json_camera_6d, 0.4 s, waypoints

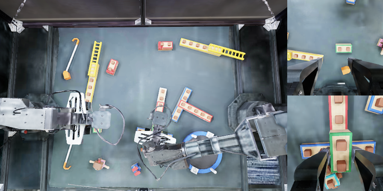R 49 150 784, 9 -16 98, 98 20 -5, 31. L -184 76 646, 17 11 98, -1 99 -11, 43. Camera 853, -1 -11 -99
{"right": {"position": [0.049, 0.150, 0.784], "rotation": [0.192, -0.966, -0.173, 0.977, 0.204, -0.055], "gripper": 0.031}, "left": {"position": [-0.184, 0.076, 0.646], "rotation": [0.985, -0.006, -0.174, -0.013, 0.994, -0.107], "gripper": 0.043}}

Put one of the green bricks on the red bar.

{"right": {"position": [0.056, 0.156, 0.784], "rotation": [0.191, -0.970, -0.150, 0.977, 0.203, -0.066], "gripper": 0.000}, "left": {"position": [-0.184, 0.075, 0.647], "rotation": [0.984, -0.004, -0.179, -0.015, 0.994, -0.108], "gripper": 0.044}}
